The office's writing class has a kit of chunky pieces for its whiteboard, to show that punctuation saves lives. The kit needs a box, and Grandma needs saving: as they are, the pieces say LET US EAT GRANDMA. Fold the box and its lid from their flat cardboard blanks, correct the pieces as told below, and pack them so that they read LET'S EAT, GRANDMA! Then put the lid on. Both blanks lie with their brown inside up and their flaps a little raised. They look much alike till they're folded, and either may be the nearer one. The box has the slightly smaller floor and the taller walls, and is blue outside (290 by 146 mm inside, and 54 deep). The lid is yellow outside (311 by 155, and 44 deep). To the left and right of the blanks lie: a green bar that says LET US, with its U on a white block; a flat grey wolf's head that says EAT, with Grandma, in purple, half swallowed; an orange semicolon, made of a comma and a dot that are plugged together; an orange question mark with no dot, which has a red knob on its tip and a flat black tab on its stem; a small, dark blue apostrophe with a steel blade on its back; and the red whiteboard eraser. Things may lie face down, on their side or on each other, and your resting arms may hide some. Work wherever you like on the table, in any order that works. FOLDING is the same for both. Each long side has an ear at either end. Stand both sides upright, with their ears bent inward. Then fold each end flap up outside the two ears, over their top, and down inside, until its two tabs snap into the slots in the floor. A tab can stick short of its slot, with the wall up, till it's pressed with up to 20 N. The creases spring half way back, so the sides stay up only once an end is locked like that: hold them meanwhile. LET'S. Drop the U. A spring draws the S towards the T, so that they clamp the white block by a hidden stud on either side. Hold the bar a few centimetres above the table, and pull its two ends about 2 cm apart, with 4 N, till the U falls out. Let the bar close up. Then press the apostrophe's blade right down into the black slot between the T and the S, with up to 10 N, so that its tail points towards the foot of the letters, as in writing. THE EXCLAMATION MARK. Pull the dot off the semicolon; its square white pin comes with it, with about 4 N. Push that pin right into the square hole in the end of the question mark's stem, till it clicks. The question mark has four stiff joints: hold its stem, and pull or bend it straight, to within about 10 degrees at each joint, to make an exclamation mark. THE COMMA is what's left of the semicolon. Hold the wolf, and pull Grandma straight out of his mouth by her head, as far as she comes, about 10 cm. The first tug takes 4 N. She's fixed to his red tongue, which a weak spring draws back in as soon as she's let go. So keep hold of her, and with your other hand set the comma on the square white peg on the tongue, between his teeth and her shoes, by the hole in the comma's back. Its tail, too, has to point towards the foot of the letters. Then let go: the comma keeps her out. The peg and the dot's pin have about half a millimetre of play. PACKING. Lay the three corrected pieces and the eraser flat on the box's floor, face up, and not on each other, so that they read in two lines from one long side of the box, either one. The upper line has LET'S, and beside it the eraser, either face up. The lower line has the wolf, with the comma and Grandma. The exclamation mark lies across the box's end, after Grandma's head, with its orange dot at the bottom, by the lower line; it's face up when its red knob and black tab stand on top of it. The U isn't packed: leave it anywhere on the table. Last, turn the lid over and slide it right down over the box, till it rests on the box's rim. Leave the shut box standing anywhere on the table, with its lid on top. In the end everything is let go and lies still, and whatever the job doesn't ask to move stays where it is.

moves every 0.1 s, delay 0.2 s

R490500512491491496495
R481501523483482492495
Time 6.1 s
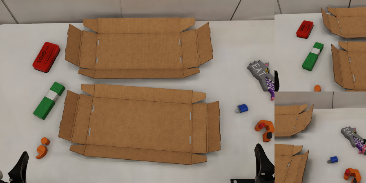C566 R577650281496544590600502503099 L430650278508548587600497493100

R471503531479475489492
R465503533480472488494
R460508532482471487492
R456512531483471486494
R452518527484471485492
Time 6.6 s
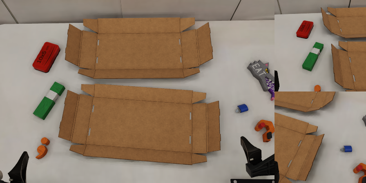C566 R565654291477572566592494538087 L430650278508548587600497493100

R449523524485471485494
R450528518487472484492
R449532515488472485494
R450535508489473485492
R451537504490473485494
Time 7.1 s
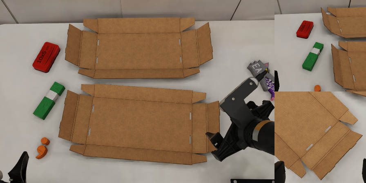C566 R546665297474589537570491571075 L430650278508548587600497493100

R453540497490474486492
R455543494491474486494
R459547489492475486492
R462546486493476487494
R467548482493476487492
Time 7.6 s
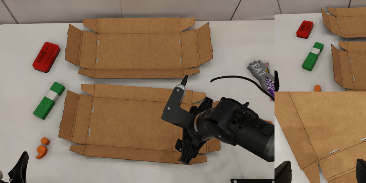C566 R527686293488599509535495594061 L430650278508548587600497493100

R470549479493476487494
R480532487496484492500
R489515496499492497500
R494503502501497500500
R496500504
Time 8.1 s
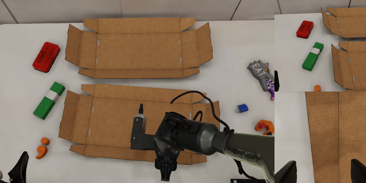C566 R519701286501600499512501599054 L430650278508548587600497493100

R497500504
R497500504
R497500504
R497500504
R497500504
R497500504
R498500503
R499500502
hold
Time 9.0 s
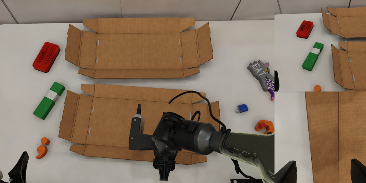C566 R518701287501600500512500599054 L430650278508548587600497493100

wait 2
R500510499
R500520498
R501525497
R504525495499500499500
R504521495
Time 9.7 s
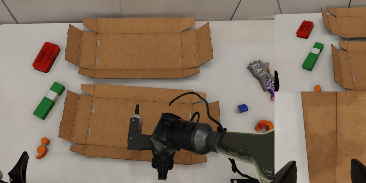C566 R517706287499600501510499599054 L430650278508548587600497493100

R504514496
R505512496
R505512496
R505512495
R505512495500500499500
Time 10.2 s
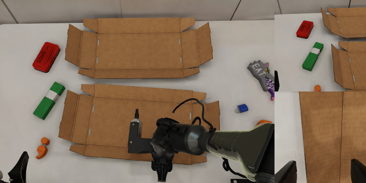C566 R517711287499600501509499600054 L430650278508548587600497493100

R505512495
R505512496
R505509496
R506506496
R506503496
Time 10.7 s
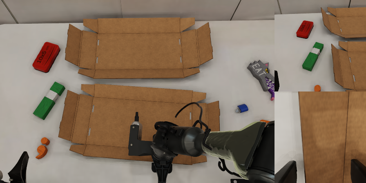C566 R517714287499600502508498600054 L430650278508548587600497493100

R506503496
R506503496
R506503496
R506503496
R506503496
R504502497
R502501498
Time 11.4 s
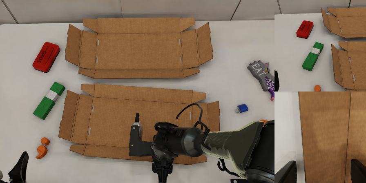C566 R518715286499600501509499600054 L430650278508548587600497493100

hold
hold
R501501502499500499482
R501502505499500500482
R501501504500500500484
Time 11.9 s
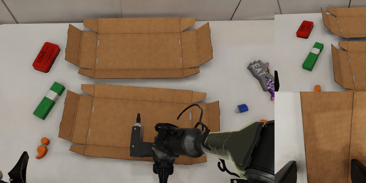C566 R518715286500600501509499600045 L430650278508548587600497493100

R500501503500500500492
R500501502500500500493
R500502502499500500495
R500502502499500500495
R500502502
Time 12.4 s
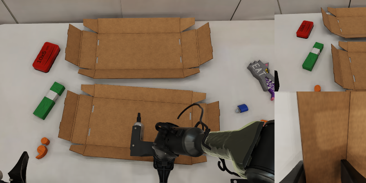C566 R519715286500600501510499600033 L430650278508548587600497493100

R500498502500500500484
R500494502
R500500500500500500488
R500500500500500500493
R500501500500500500494
R500501500500500500494
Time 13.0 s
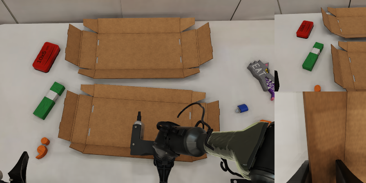C566 R519714287499600502510498599023 L430650278508548587600497493100

R500501500500500500495
R500501500500500500505
hold
hold
R500500500
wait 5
R500500500500500500490
hold
R500501499500500500480
R500502499499500500481
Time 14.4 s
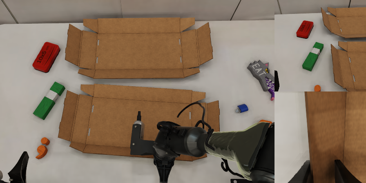C566 R519713287499600503510497599019 L430650278508548587600497493100

R501502498499500499485
R500500500500500500491
R500500500
hold
R501501498
